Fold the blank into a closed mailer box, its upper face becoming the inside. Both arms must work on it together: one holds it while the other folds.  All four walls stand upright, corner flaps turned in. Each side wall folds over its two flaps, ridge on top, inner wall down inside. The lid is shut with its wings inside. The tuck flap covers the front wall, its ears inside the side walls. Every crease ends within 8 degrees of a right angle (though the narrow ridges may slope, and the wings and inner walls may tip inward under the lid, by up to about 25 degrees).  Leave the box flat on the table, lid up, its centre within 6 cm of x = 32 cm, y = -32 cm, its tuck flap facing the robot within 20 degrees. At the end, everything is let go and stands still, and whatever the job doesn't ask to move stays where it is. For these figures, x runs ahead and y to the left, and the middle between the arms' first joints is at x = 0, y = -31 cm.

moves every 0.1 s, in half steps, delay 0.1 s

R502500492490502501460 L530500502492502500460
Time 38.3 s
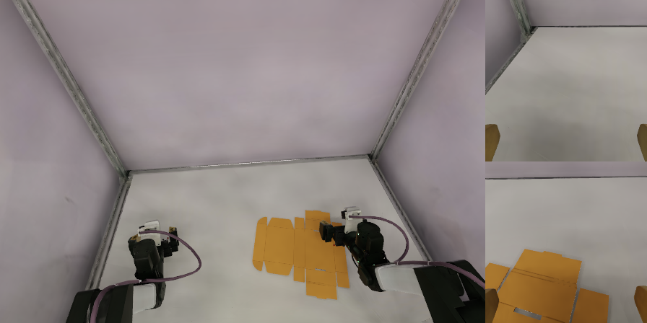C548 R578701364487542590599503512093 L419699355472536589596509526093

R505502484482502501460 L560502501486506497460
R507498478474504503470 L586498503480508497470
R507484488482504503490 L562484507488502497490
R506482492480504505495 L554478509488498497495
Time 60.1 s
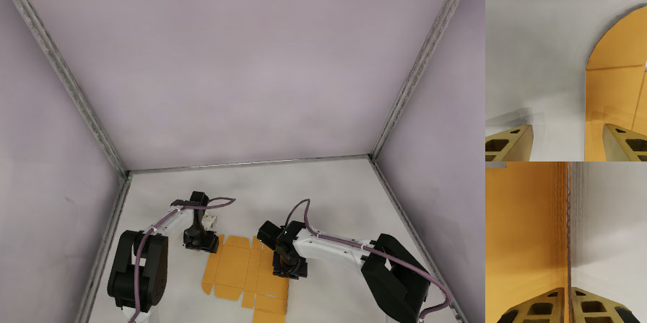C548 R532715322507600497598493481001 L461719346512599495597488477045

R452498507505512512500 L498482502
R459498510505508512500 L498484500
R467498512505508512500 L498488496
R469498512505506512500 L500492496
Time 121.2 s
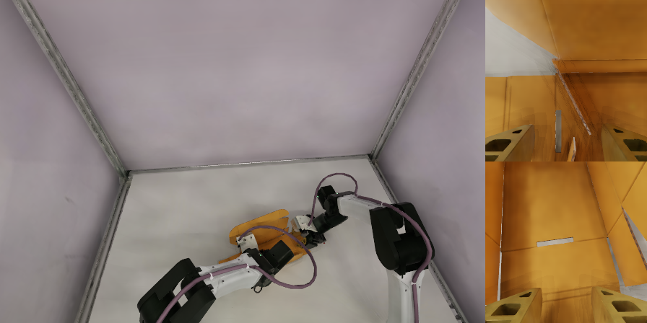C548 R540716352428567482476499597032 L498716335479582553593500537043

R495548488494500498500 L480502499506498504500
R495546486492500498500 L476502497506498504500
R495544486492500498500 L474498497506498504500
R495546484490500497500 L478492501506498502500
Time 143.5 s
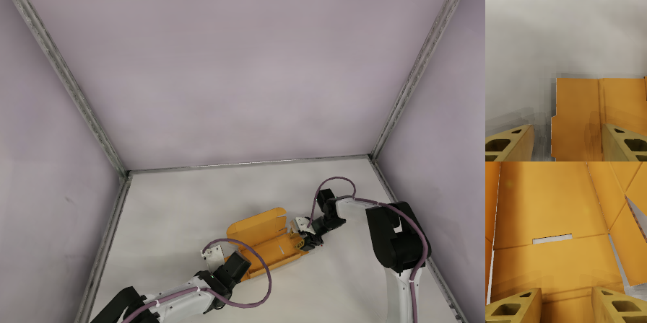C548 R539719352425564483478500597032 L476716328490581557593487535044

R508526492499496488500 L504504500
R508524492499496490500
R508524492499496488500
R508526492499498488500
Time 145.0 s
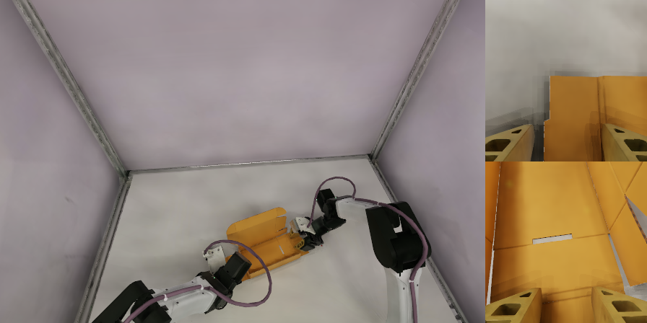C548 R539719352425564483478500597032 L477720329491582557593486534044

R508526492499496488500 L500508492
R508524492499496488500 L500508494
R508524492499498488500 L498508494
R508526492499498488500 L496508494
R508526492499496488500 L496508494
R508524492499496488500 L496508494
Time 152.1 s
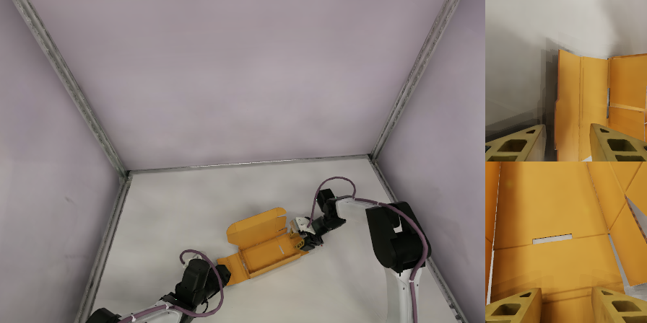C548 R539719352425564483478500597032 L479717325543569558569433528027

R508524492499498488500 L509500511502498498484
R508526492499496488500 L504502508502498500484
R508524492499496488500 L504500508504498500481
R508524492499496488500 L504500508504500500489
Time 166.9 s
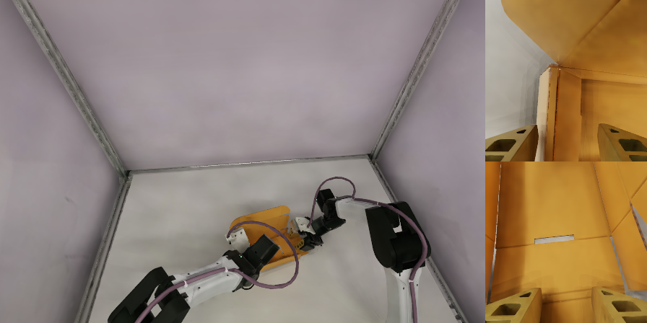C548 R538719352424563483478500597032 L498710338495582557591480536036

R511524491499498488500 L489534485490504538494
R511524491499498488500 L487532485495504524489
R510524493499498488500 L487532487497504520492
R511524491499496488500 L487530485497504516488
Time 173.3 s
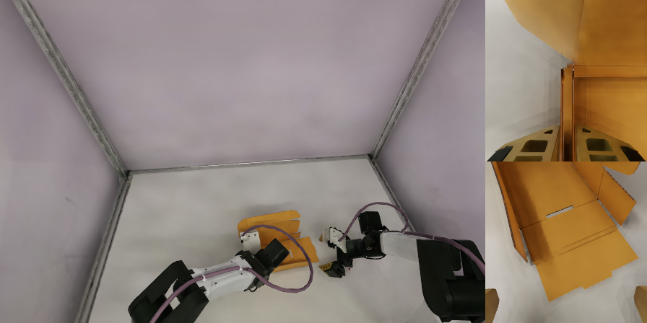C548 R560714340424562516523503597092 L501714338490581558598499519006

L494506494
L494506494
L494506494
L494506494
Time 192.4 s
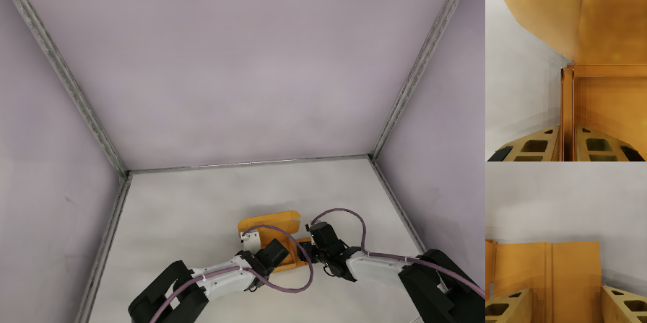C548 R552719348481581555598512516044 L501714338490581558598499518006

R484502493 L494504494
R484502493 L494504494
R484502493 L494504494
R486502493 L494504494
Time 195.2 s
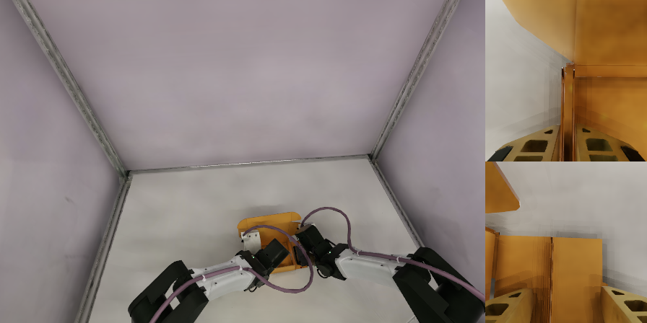C548 R550719345495585552598495518045 L500715338490581557599501516006

R497470514510500503500 L498504496498494496500
R497470514510500503500 L498504496498494496500
R497470514510500503500 L498504496498494496500
R495472516512500503500 L498504496498494496500
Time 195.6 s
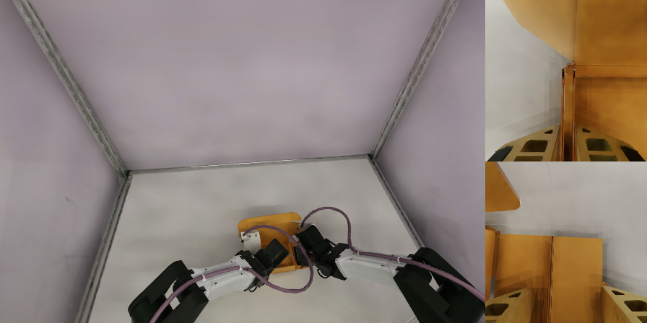C548 R550719344495586551598495518045 L500715338490581557599501516006

R499472522514502501500 L498504496498494496500
R504474528516506499500 L498504496498494496500
R508478528516508499500 L496504496498494496500
R508480528514508497500 L498504496498494496500
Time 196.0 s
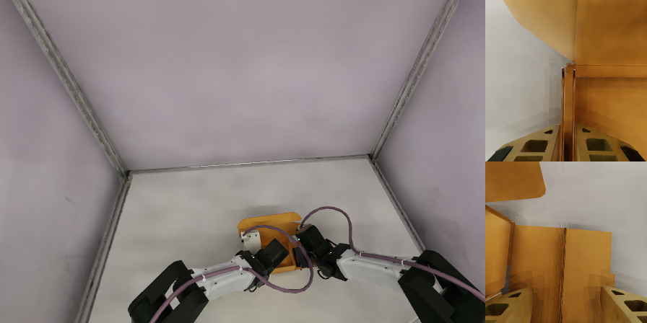C548 R548718343491587549598498521045 L500715338490581557599501516006

R509482527514506497500 L498504496498494496500
R505486524512506499500 L498504496498494496500
R501488518510504501500 L498504496498494496500
R499492512506502500500 L498504496498494496500
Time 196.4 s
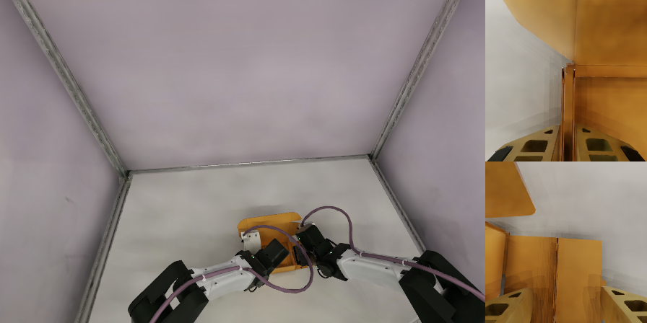C548 R549717345494584553598495519045 L500715338490581557599501516006

R498496506 L498504496498494496500
L498504496498494496500
L498504496498494496500
L496504496498494496500
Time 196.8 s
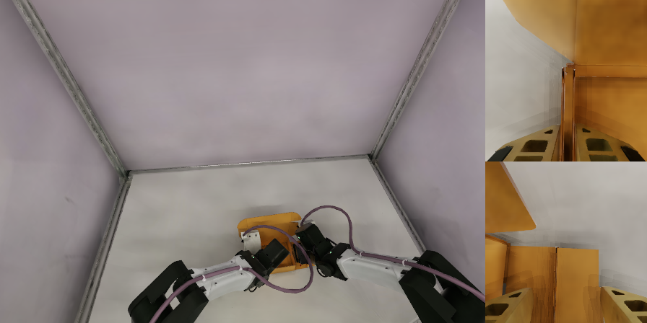C548 R549716346494583555598495518045 L500715338490581557599501516006

L498504496498494496500
R504506494498502504500 L498504496498494496500
R506508492498504506500 L498504496498494496500
R511512489498506508500 L498504496498494496500
R515516485495506510500 L498504496498494496500
R519522479493508512500 L498504496498494496500
R519528475491508512500 L496504496498494496500
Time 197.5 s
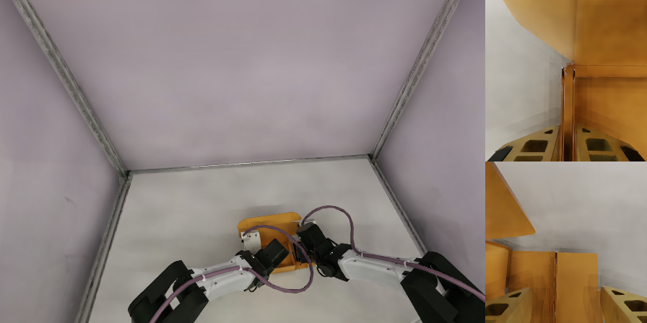C548 R549715347493582557599497517045 L500715338490581557599501516006

R513530477491506510500 L498504496498494496500
R509532478493504510500 L498504496498494496500
R505532482494502508500 L498504496498494496500
R507534482492502506500 L498504496498494496500
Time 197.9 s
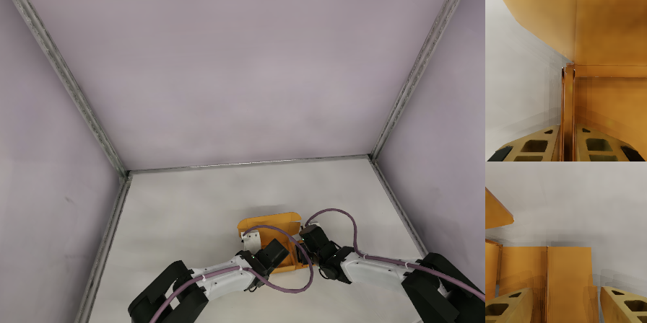C548 R550716346493581558599499514045 L500715338490581557599501515006

R507532482492502504500 L498504496498494496500
R507534480490502503500 L498504496498494496500
R509536478488502501500 L498504496498494496500
R511536477488502501500 L498504496498494496500
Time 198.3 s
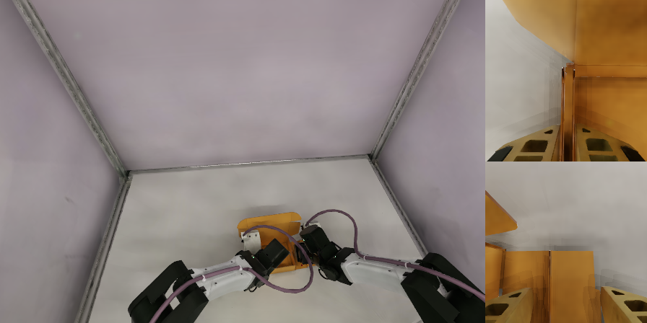C548 R550716347491580559599501513045 L500715338490581557599501515006

R511538477486500501500 L498504496498494496500
R511536477488500501500 L498504496498494496500
R509534478488500499500 L496504496498494496500
R505524484492500500500 L496504496498494496500
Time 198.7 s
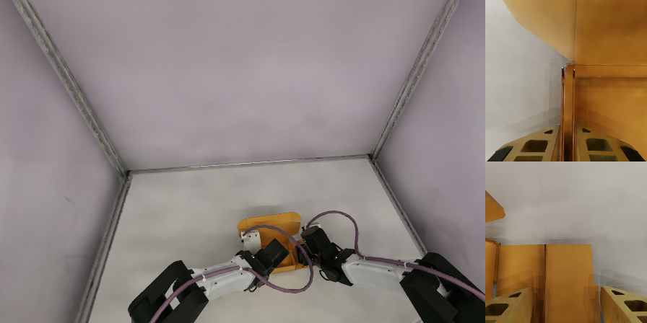C548 R551718345491581557599502513045 L500715338490581557599501515006

R500512492 L498504496498494496500
R500506494 L498504496498494496500
R502506494 L498504496498494496500
R502506496 L496504496498494496500
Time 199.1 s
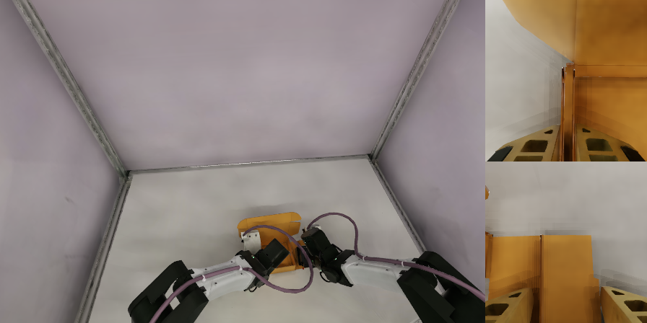C548 R551720344491582556599503512045 L500715338490581557599501515006

R502506496 L496504496498494496500
R502506496 L498504496498494496500
R502506496 L498504496498494496500
R502506496 L498504496498494496500
R502506496 L498504496498494496500
R502506496 L498504496498494496500
R502506496 L496504496498494496500
R502504496496500498494 L498504496498494496500
R500502496498500498494 L498504496498494498500
R502502494496500498491 L498504496498494496500
R502502494496500498494 L498504496498494496500
R504502494496500498493 L498504496498494496500
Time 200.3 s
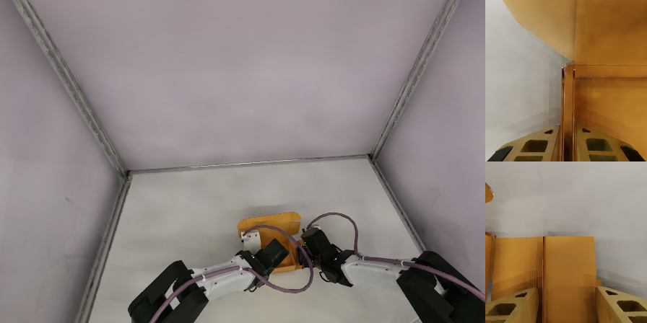C548 R551720345490582556599504513037 L500715338490582557599501515006

R504502494496500496495 L498504496498494498500
R504502494496500496495 L498504496498494496500
R504502494496500496495 L498504496498494496500
R502498494496502496505 L498504496498494496500
R502494494498504494500 L496504496498494498500
R500488496498504492500 L498504496498494496500
R502484498499504490500 L498504496498494496500
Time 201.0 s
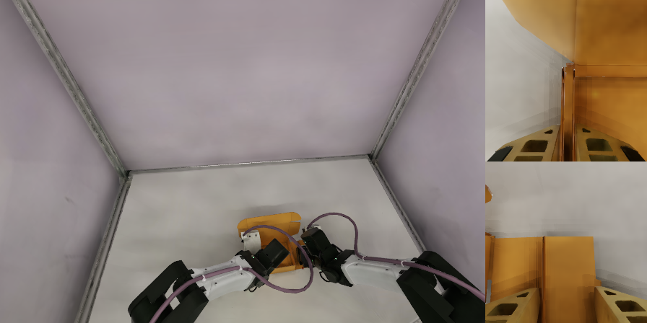C548 R551720345490582556599503512036 L500715338490582557599501515006

R502480498499504490500 L498504496498494496500
R500476498501504490500 L496504496498494498500
R498472498503504490500 L498504496498494496500
R498470498503504488500 L498504496498494496500
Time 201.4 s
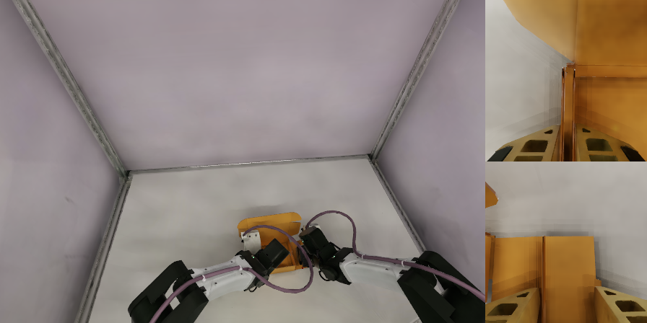C548 R551719344493583555599500512036 L500715338490582557599501515006

R496470500505504490500 L498504496498494496500
R496470500505504490500 L498504496498494496500
R496474500504504494500 L496504496498494496500
R496476502504502496500 L496504498498494496500
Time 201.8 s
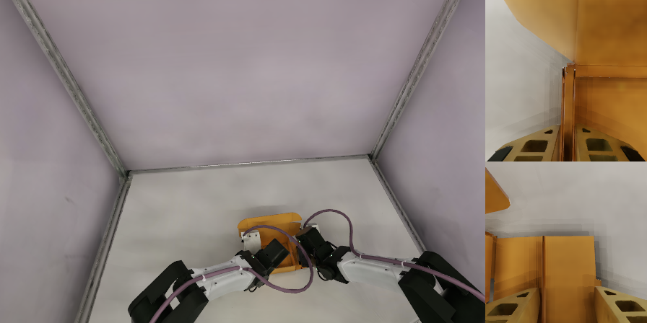C548 R551718344497584555599495512036 L500715338490582557599502515006

R496478502 L498504496498494496500
R496478502 L498504496498494496500
R496478502 L496504496498494496500
R498480502 L496504498498494496500
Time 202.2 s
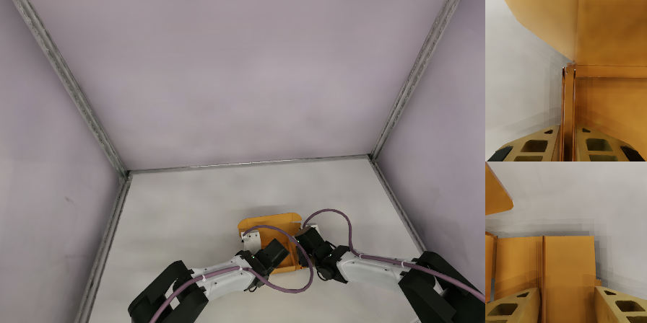C548 R551717344499584555599494512036 L500715338490582557599502515006

R498482504 L498504498498494496500
R498484504 L498504498498494496500
R498486504 L496504498498494496500
R498490504 L496504498498494496500
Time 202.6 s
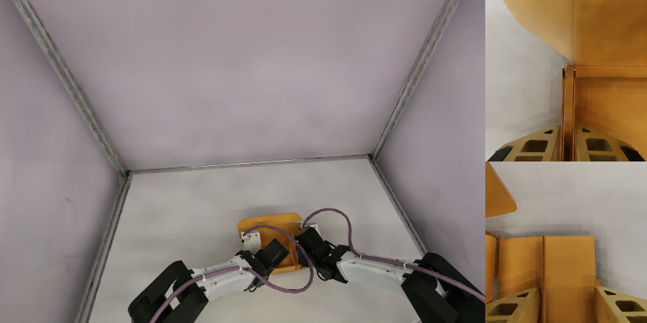C548 R550716344499583555599494511036 L500715338490582557599502515006

R498494506 L496504498498492496500
R500496506 L496504498498492496500
R500496506 L496504498498492496500
R500496506 L496504498498492496500
R500496506 L496504498498492496500
R500496504 L496504498498492496500
R500498504 L496504498498492496500
L496504498498492496500
L496504498498492496500
L496504498498492496500
L496504498498492496500
L496504498498492496500
L496504498498492496500
L496504498498492496500
L496504498498492496500
L496504498498492496500
R500498502500502500514 L496504498498492496500
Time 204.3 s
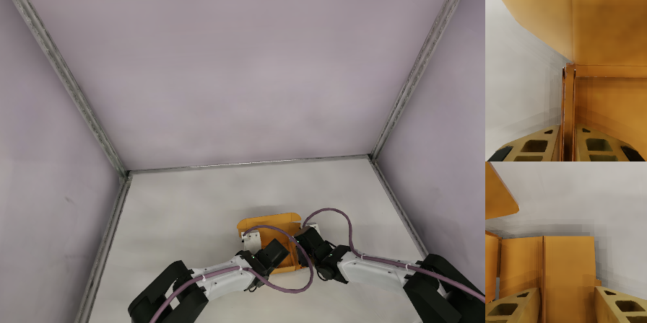C548 R550715344499583555599494511036 L500715338490582557599502515006

L496504498498492496500
R500498502500500500496 L496504498498492496500
R498502500500500502490 L496504498498492496500
R498502498500500502495 L496504498498492496500
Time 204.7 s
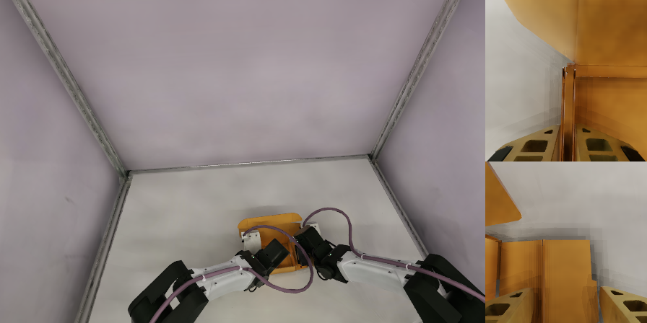C548 R551715344500583556599493510043 L500715338490582557599502515006

R496502498 L496504498498492496500
L496504498498492496500
L496504498498492496500
R498502498500500502508 L496504498498492496500
R498502498500500502508 L496504498498492496500
R498502500500500502505 L496504498498492496500
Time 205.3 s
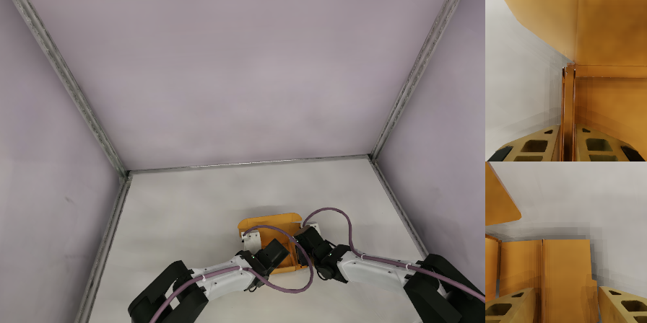C548 R551715344500583556599493510043 L500715338490582557599502515006

L496504498498492496500
L496504498498492496500
L496504498498492496500
R498498498495498518500 L496504498498492496500
R498496498492498534500 L496504498498492496500
R498492498490500546500 L496504498498492496500
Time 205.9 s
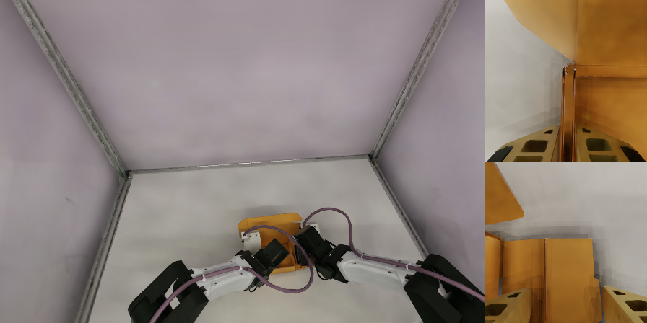C548 R550715344499583556599494511046 L500715338490582557599502515006

R498488498489500553500 L496504498498492496500
R492490496487494555492 L496504498498492496500
R490494491485490557492 L496504498498492496500
R488494491485488557500 L496504498498492496500
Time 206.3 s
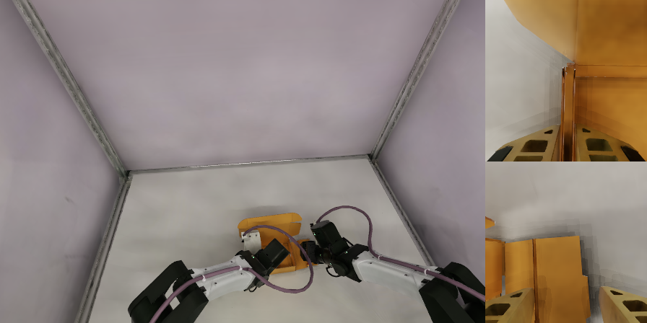C548 R553714344481584550598519506041 L500715338490582557599502515006

R487492489485484557500 L496504498498492496500
R485488489485482557500 L496504498498492496500
R487486489487482559500 L496504498498492496500
R485486485487480559500 L496504498498492496500
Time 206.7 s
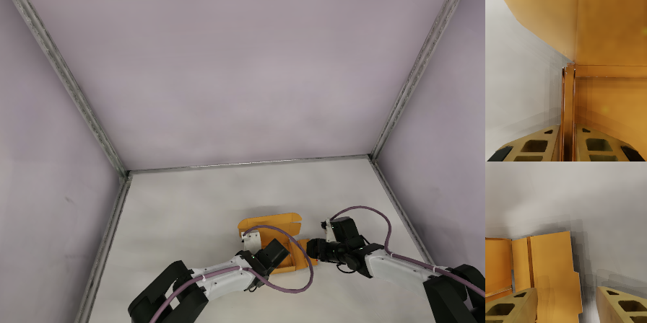C548 R556714344460581543590543503039 L500715338490582557599502515006

R487492481485478559500 L496504498498492496500
R481504481490480544500 L496504498498492496500
R477510481494482528500 L496504498498492496500
R475512483499484518500 L496504498498492496500
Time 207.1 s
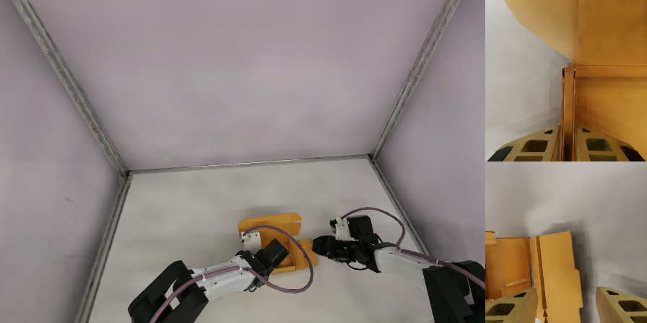C548 R557713343441572537578563501039 L500715338490582557599502515006

R481514489501486512500 L496504498498492496500
R481514489500488508500 L496504498498492496500
R477512489500490506500 L496504498498492496500
R475510489500490506500 L496504498498492496500
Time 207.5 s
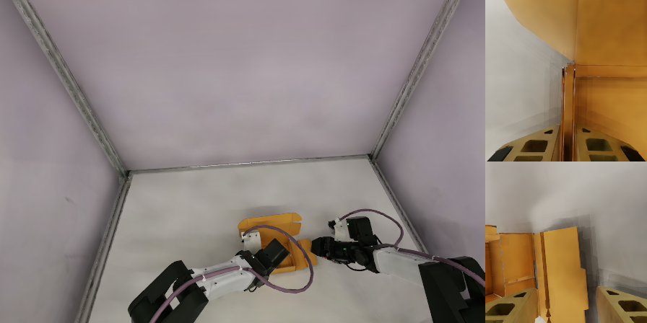C548 R555714343438570536575566502039 L500715338490582557599502515006

R471510486500492506500 L496504498498492496500
R473512487498494506500 L496504498498492496500
R473514487498494506500 L496504498498492496500
R480514491498496504500 L496504498498492496500
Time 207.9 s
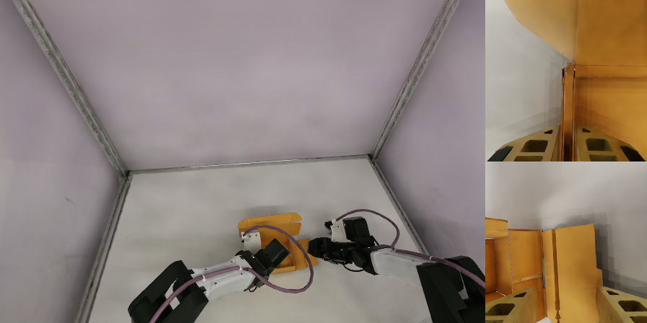C548 R552713342436569535574567505039 L500715338490582557599502515006

R486514491 L496504498498492496500
R492514492 L496504498498492496500
R496516492 L496504498498492496500
R496516492 L496504498498492496500
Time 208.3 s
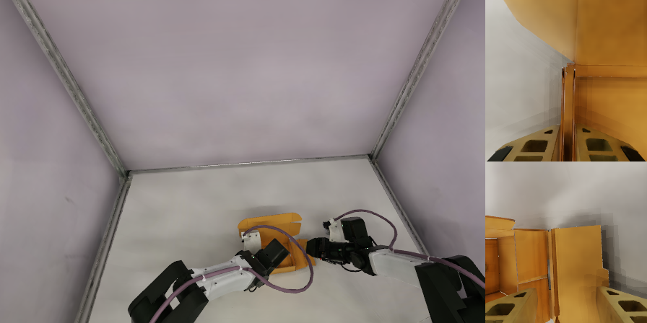C548 R550713342435568535574567506039 L500715338490582557599502515006

R496516492 L496504498498492496500
R496512492 L496504498498492496500
R496506494 L496504498498492496500
R494500498 L496504498498492496500
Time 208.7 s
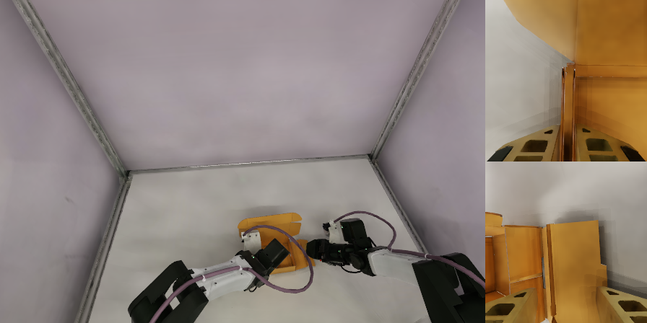C548 R550715341436569534574567505039 L500715338490582557599502515006

R496500498 L496504498498492496500
L496504498498492496500
L496504498498492496500
L496504498498492496500
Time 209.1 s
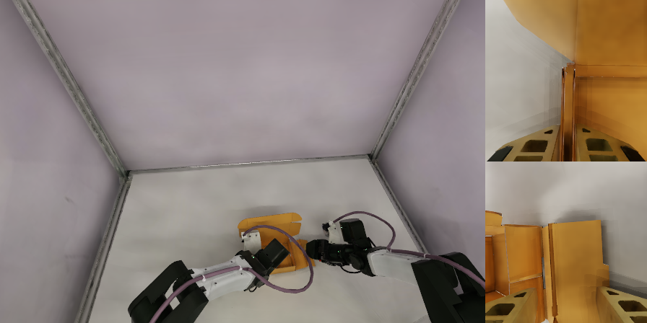C548 R550715341435568534574567505039 L500715338490582557599502515006

R502496500 L496504498498492496500
R506492500 L496504498498492496500
R510490503 L496504498498492496500
R512488503 L496504498498492496500
R512490503504502492512 L496504498498492496500
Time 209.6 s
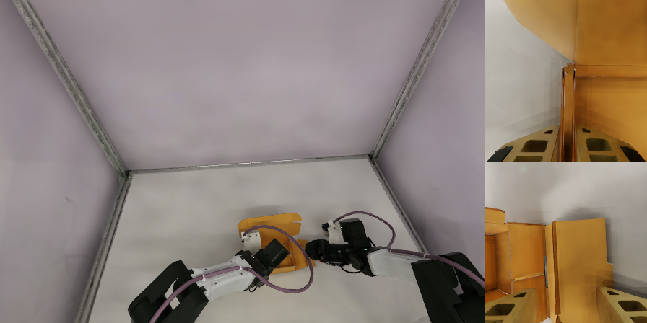C548 R550715341434568533573568506039 L500715338490582557599502515006

R512490503509506484512 L496504498498492496500
R512490503513510477507 L496504498498492496500
R514490503518512471500 L496504498498492496500
R514492505520514469500 L496504498498492496500
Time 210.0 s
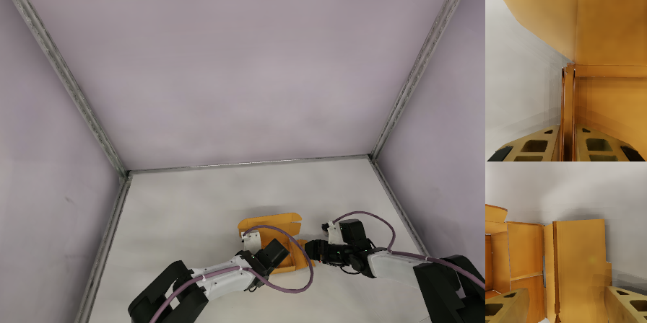C548 R550715341438570536576564508050 L500715338490582557599502515006

R519492511522518469500 L496504498498492496500
R521492515524520469500 L496504498498492496500
R521486519526520469500 L496504498498492496500
R521482523523518477500 L496504498498492496500
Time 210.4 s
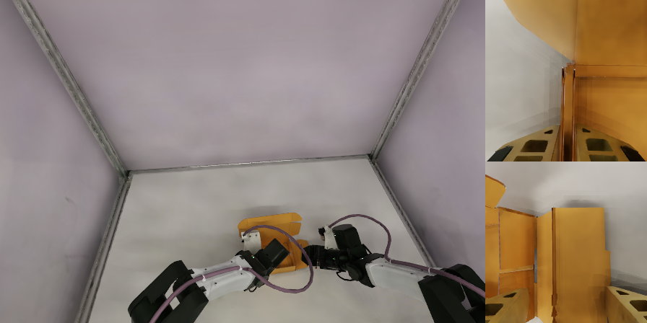C548 R550716339447574540584554511050 L500715338490582557599502515006

R521478525519516487500 L496504498498492496500
R521480525514514493500 L496504498498492496500
R517480521510512495500 L496504498498492496500
R513478521510510497500 L496504498498492496500
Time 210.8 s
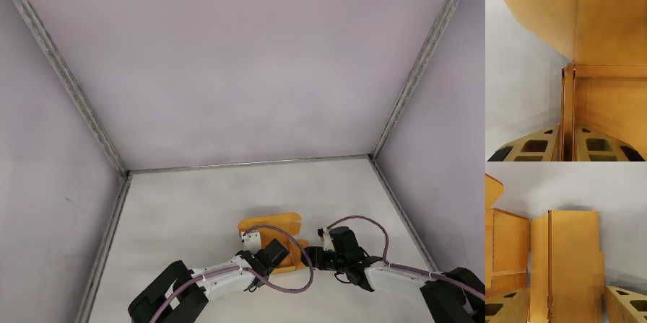C548 R550716339454576546588547511050 L500715338490582557599502515006

R513480519510510497500 L496504498498492496500
R509482517508508498500 L496504498498492496500
R507488512506506498500 L496504498498492496500
R504494508 L496504498498492496500
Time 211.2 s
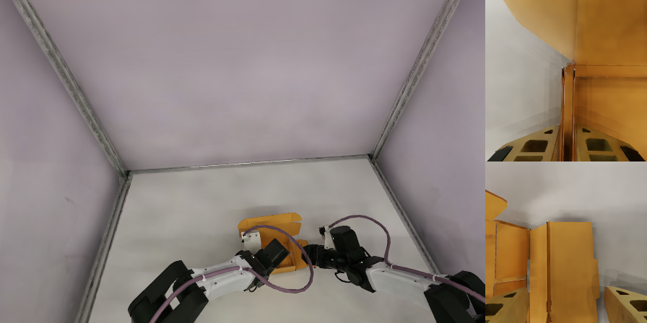C548 R552714341457575550589545510050 L500715338490582557599502515006

R502494504 L496504498498492496500
R500494504 L496504498498492496500
R498496502 L496504498498492496500
L496504498498492496500
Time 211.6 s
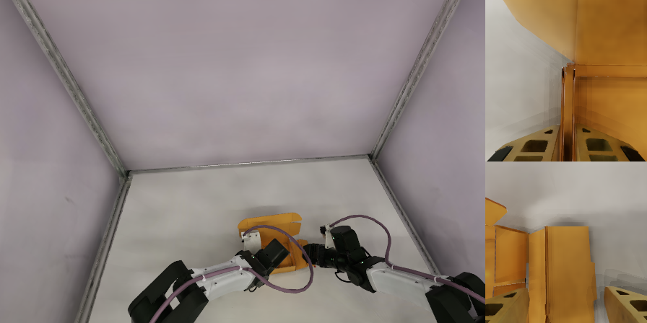C548 R552714341458575551589544509050 L500715338490582557599502515006

L496504498498492496500
L496504498498492496500
R500502502494496502500 L496504498498492496500
R502504502486494503500 L496504498498492496500
R500506502480490505500 L496504498498492496500
R500512496474486505500 L496504498498492496500
R499526484468482502500 L496504498498492496500
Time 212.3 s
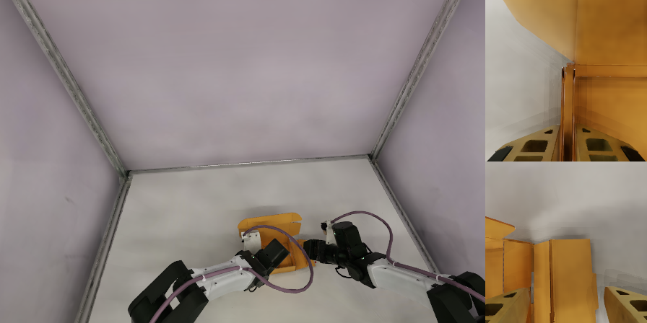C548 R552712344457574552588546508050 L500715338490582557599502515006

R499534474462480502500 L496504498498492496500
R498536472468484502500 L496504498498492496500
R496536470474486503500 L496504498498492496500
R494538468480488501500 L496504498498492496500
